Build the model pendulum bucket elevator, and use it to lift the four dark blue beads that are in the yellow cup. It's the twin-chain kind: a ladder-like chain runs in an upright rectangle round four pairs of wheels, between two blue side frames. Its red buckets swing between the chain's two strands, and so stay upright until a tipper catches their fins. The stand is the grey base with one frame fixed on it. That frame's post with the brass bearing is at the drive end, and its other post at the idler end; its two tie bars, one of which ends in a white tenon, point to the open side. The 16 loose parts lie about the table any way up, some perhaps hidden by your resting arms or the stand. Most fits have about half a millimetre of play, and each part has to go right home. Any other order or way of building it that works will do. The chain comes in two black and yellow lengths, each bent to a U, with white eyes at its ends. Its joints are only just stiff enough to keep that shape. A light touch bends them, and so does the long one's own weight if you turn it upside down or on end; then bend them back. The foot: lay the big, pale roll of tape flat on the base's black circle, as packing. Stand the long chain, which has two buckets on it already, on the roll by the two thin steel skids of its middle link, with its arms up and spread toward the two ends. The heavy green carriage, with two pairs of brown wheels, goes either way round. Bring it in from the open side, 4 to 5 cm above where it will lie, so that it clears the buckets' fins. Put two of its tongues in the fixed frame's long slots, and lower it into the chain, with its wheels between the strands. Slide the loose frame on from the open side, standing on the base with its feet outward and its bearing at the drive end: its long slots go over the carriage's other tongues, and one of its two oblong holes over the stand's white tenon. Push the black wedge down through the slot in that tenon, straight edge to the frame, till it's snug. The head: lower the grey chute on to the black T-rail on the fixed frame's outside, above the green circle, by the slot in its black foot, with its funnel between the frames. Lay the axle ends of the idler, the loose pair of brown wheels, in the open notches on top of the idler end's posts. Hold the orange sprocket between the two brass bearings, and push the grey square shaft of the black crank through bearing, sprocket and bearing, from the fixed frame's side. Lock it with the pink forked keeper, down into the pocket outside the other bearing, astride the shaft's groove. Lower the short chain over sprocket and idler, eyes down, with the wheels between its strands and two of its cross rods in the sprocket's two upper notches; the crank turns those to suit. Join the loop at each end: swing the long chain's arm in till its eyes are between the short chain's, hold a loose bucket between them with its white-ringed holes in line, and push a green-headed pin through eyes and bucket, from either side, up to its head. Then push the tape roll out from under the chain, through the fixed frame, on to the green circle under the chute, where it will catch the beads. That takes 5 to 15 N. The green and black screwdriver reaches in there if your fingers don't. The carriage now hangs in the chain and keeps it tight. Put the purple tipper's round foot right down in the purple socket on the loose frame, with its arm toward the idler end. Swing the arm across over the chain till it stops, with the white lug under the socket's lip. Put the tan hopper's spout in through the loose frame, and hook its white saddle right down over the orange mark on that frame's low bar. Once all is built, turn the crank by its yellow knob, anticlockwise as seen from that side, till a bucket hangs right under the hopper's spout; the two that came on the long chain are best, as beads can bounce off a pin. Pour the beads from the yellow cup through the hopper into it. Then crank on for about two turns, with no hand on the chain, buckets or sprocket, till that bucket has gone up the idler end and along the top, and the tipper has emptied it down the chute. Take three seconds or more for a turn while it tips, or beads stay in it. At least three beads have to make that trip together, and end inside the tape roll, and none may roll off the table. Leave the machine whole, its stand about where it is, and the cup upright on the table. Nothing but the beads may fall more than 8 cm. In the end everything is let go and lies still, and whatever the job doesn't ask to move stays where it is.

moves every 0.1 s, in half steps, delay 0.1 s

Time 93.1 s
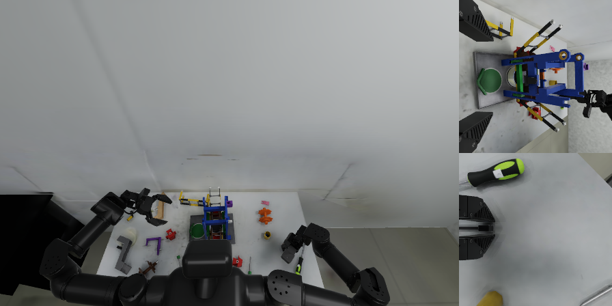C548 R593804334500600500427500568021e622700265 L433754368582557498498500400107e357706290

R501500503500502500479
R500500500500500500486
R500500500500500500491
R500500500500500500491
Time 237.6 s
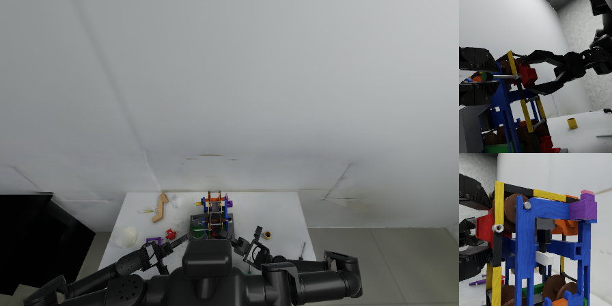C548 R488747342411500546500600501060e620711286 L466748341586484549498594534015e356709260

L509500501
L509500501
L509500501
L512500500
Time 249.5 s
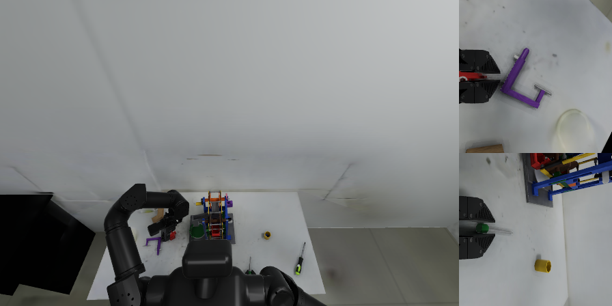C548 R538803308498547588600506499017e607731243 L413801350471594483444498583007e401682340

R500500500500500500484
R500500500500500500484
R500500500500500500484
hold
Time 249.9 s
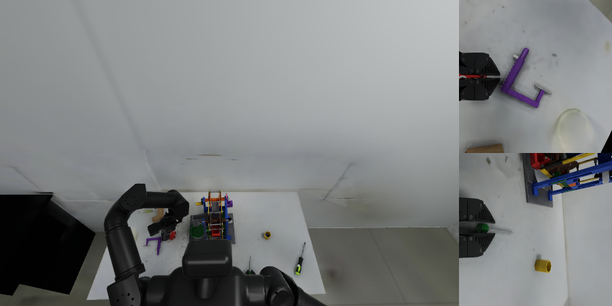C548 R538803308498547588600506499016e607731243 L413801350471594483444497583004e401682339

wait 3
R500474500 L501474503
R500450500 L501448503
R498434511504496498490 L510432511507506500497
R498434518507492493490 L514432519513510499497
R495444537514486485490 L524446533523518498497
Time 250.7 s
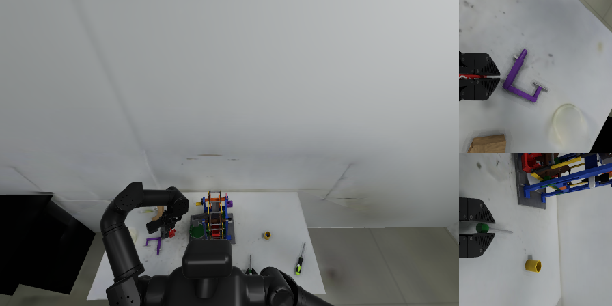C548 R538794309498546589600504501016e610727246 L414792351470595486446495584004e401676337

R493458551519480482490e517484525 L534460544528522497497e502452479
R494464561523478479490e516486530 L539470542529524495497
R495468559524478478490 L534472546533526498497
R491468561524476478490 L536474543531526496497
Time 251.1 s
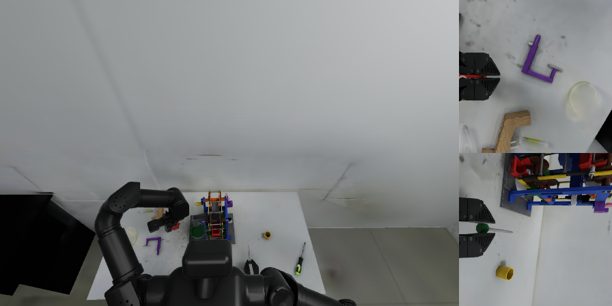C548 R536786319491535593598489514016e614723252 L420784360472595510459479589004e400669334

R493468562524476478490 L539474542531526496497
R493466562524476478490 L538474544532524495497
R491468561523476479490 L536474543531524496497
R491466561525476480490 L536474543531524496497
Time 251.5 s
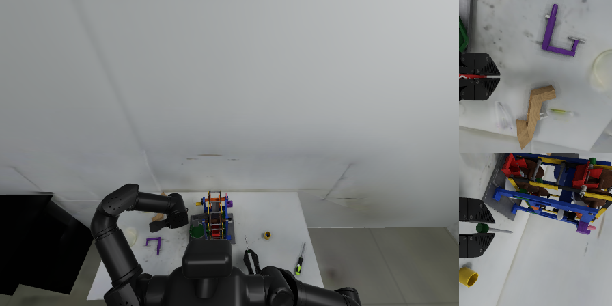C548 R535781329480524595593473526016e617721260 L427780369478592533472461588004e399666332

R494466561526478479490 L537476541529526495497
R494470561525478476490 L537476539529524495497
R492470559525476476490 L537476539531524496497
R494470561524476478490 L537478539531524496497e485522505
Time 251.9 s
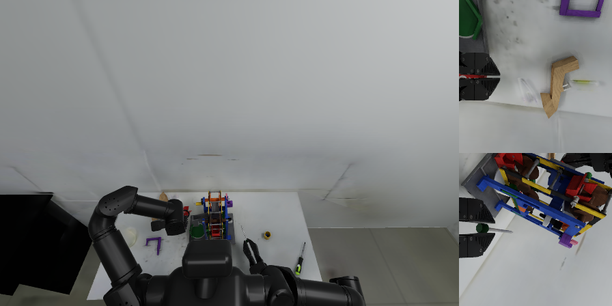C548 R533775342466511593581453535016e620716270 L435774381490580559487440579004e396667331

R494470561524478478490 L534482536528524497497e483526503
R492468559524478478490 L536482536528524497497
R495468559524476478490 L536482536528524497497
R494468561525476476490 L532484535528524497497
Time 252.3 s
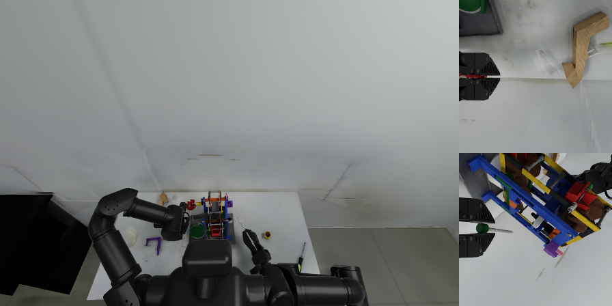C548 R531770353452503587566435539016e621711278 L443769390504564577499423564004e394671332

R494470561525478476490 L531484537528522497497
R492468559524478478490 L530486534528522497497
R495468559524476478490 L532486535528524497497
R495466562526476479490 L531486533524526497497
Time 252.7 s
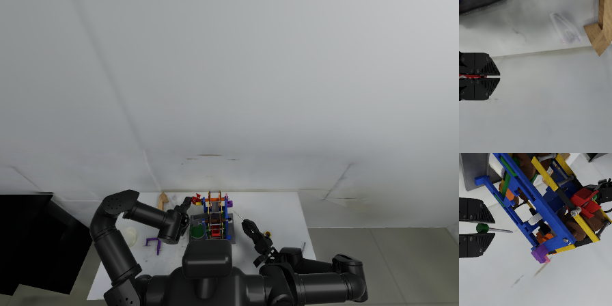C548 R530765364438499578547420537016e621708282 L452764399520544587506411544004e393675333

R497468563526478479490 L532486531520526494498
R497466563526480479490 L533486526517530492498
R497466563526480479490 L535486523514532493498
R497464563526480479490 L532484521513532494498
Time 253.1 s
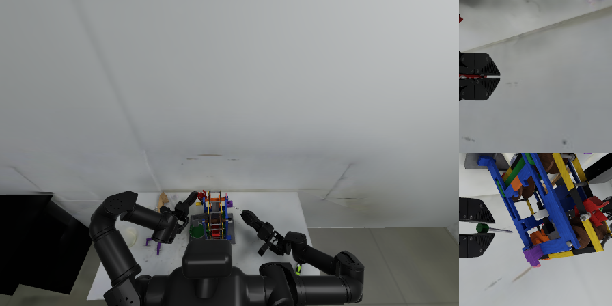C548 R528761374426499567530410531016e621711282 L460760405540530587508405529004e391677333

R498462565526480479490 L535482520512534493498
R497460567528478480490 L533482522512534493498
R497462567527478482490 L532480524513532492497
R497462567525480480490 L535482523513532492497e498518506
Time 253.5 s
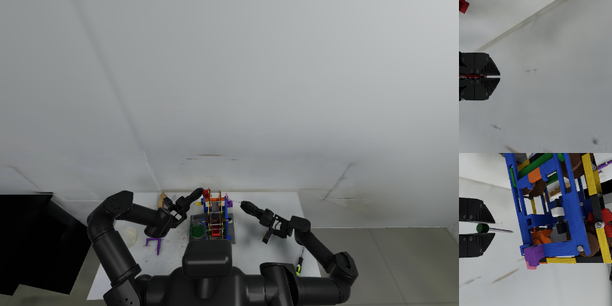C548 R526755386415502552508402517016e616724287 L471755408565518574508402517004e390677332

R495462566525480480490 L536488521510532492497e508522513
R498470544517488489490 L518494517505518496497
R496474538514490490490 L519490515507516497497
R495486530513486487490 L527488510508522496497
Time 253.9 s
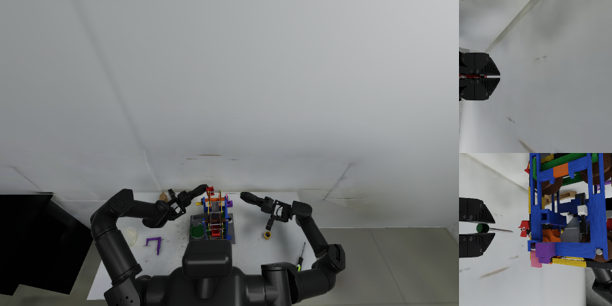C548 R526750396409506542495400504016e609731300 L477753411579510561506401509004e391680334

R495478537514488490490 L524486514509520494497
R497480529510492492490 L515490510505512496497e533498519
R498488513505496496490 L516492508502512497497e537494520
R498494503 L514492507504512498497
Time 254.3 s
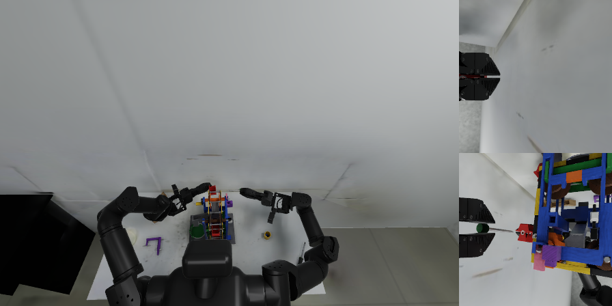C548 R525748401407510536488401496016e605730309 L482750413586505551503400505004e395682337

L510494511506510499497
L511498505504508498497
L513492506504508498497e532500514
L514492504502510497497e535498516
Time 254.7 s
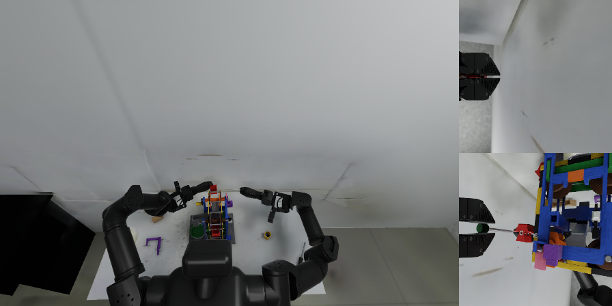C548 R525747401407510536488401496016e605730309 L484749414590502544501400502004e399683339

L510494507503508499497
L504498508503504499497
hold
hold
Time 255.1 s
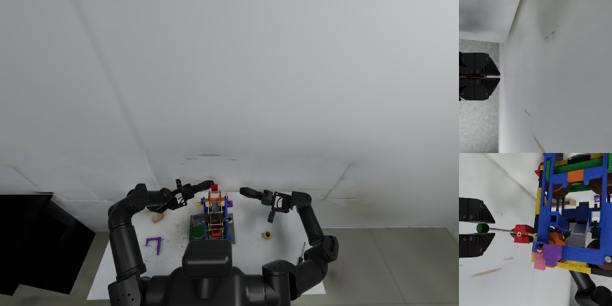C548 R525747401407510536488401496016e605730309 L485749415592501540501400500004e403684341

L504496498
L504496498
hold
L501496503
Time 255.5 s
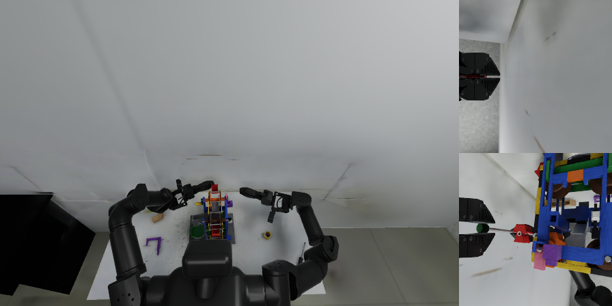C548 R525747401407510535488401496016e605730309 L486749415592501540500400500004e403684341

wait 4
L485494486
L475490472
L475496479
L487500484
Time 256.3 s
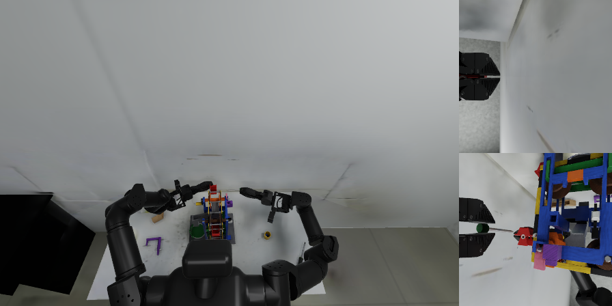C548 R525747401407510535488401496016e605730309 L484747412592500540500400500003e401682339

L492500483e505484496
L494502484e508484498
L497506486
L501506498
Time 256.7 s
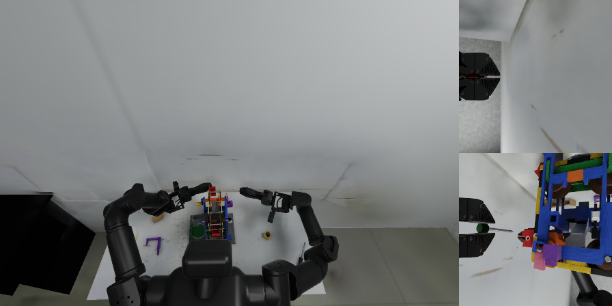C548 R525747401407510535488401496016e605730309 L482746409592500540500400500004e401679339

L507508507
L506508509
L508510503
L509510501
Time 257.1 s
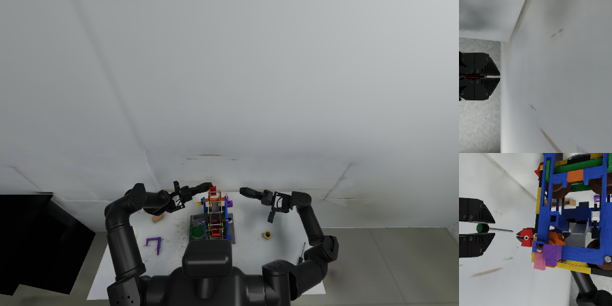C548 R525747401407510535488401496016e605730309 L483746410592500540500400499003e402679339

L513510499
L512510500
L513510499
L506510499
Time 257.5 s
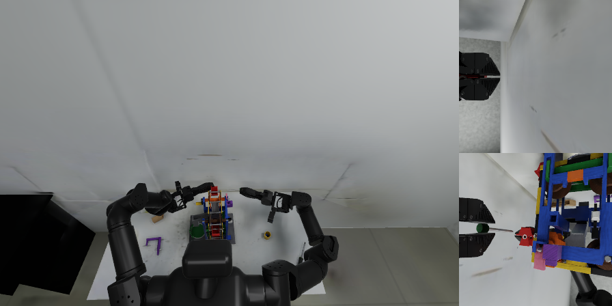C548 R525747401407510535488401496016e605730309 L486747410592500540500400499003e403680340

L501508498
L498508499
L500506500
L500506500
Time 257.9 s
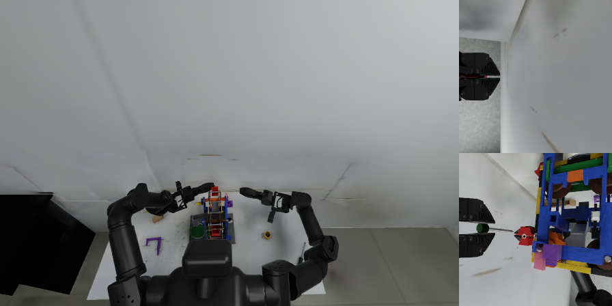C548 R525747401407510535488401496016e605730309 L486747410592500540500400499003e404680340

L500504500
hold
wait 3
L501500491
L500500481
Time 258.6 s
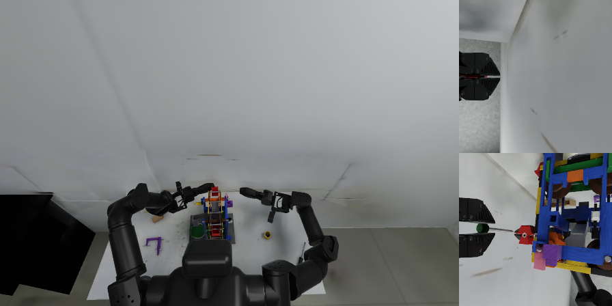C548 R525747401407510535488401496016e605730309 L486748410592500540500400500003e404680340

L500498478
L497496479
L498496477
L498496477
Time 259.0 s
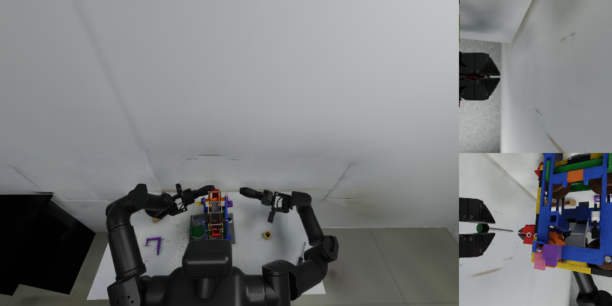C548 R525747401407510535488401496016e605730309 L487748406592500540500400500003e403679339

L499496487
L498496489
L498496489
L497496486
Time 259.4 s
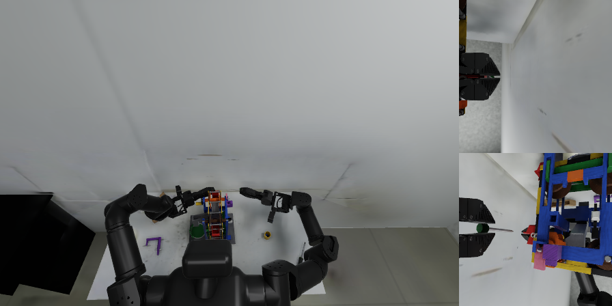C548 R525747401407510535488401496016e605730309 L487748403592501540501400500003e403678339

L498496484
L500498481
L503498478
L504498479e507490500
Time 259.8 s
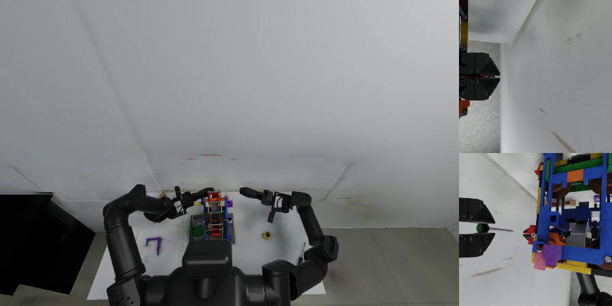C548 R525747401407510535488401496016e605730309 L486748402591501542501400499004e402677338

L506498480e509492501
L509498482
L508498484
L510498485
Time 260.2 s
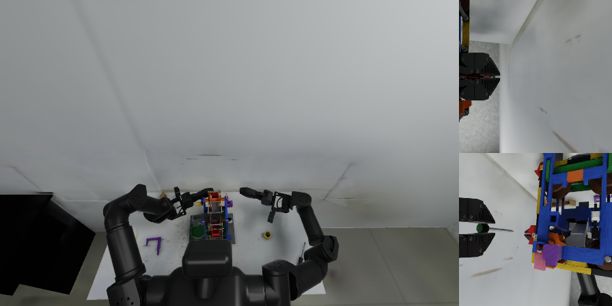C548 R525747401407510535488401496016e605730309 L486748402591501542501400499004e403676338

L510498485
L510498485
L510498485
L510498485
L509498489498510499498
L509496494498514499498
L508496498499514497498
L506498502499512497498
L504498505501512498498
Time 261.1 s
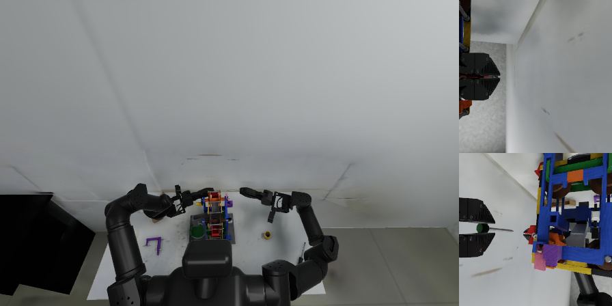C548 R525747401407510535488401496016e605730309 L486748402593501536501400500003e404677339

L502496508500512500498
L500498507500506500498
L499498504
hold
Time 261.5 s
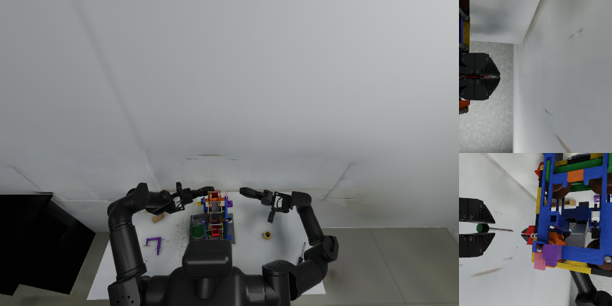C548 R525747401407510535488401496015e605730309 L486748403595501530501400500003e405679340

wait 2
L502498494
L501498491
L500498488
L498496489
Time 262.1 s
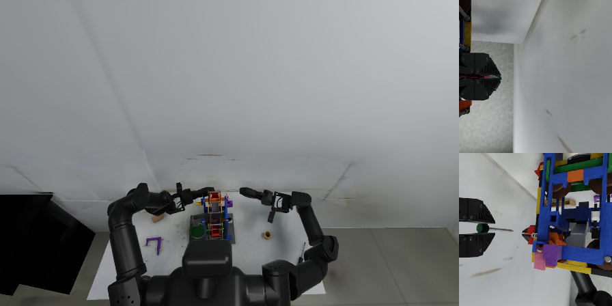C548 R525747401407510535488401496015e605730309 L487748402595501530501400500003e405679340

L499498487
L499498487
L498498489
L499498490
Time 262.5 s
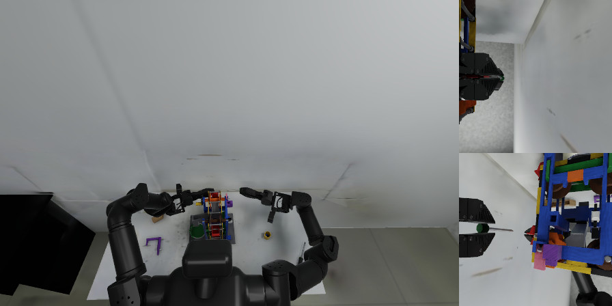C548 R525747401407510535488401496015e605730309 L487748400595500530501400500003e404678340

L499498494
L498498496
hold
hold
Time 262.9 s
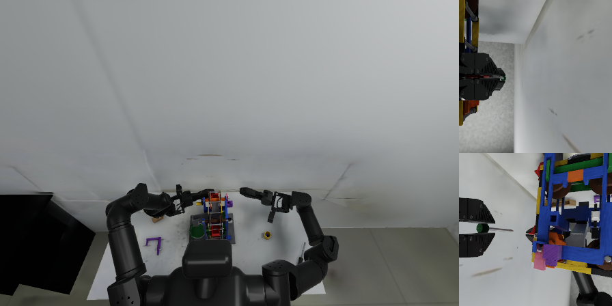C548 R525747401407510535488401496015e605730309 L487748399595500530501400500003e404678339

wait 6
R493500486501500503490
R484500470
R484504463499500504490
R486504467
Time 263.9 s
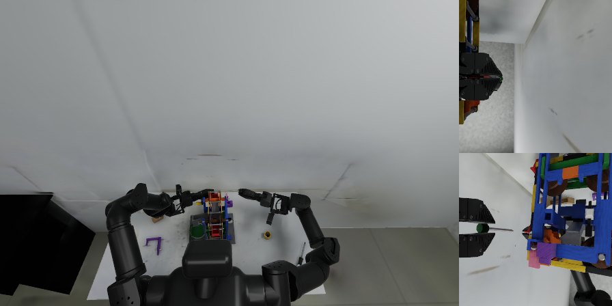C548 R523747399407508536489401495015e606731307 L487748399595500530501400500004e404677339

R489504473498498503490
R495502485
R498500489
R494498487
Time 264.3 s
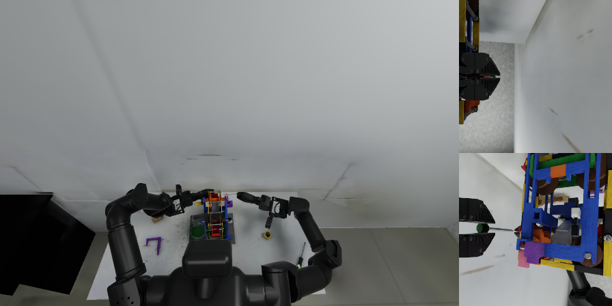C548 R521747393406507535491400496015e608731303 L487748399595500530501400500004e404677339

R494500487501500503490
R494502487
R496504488
R496500488
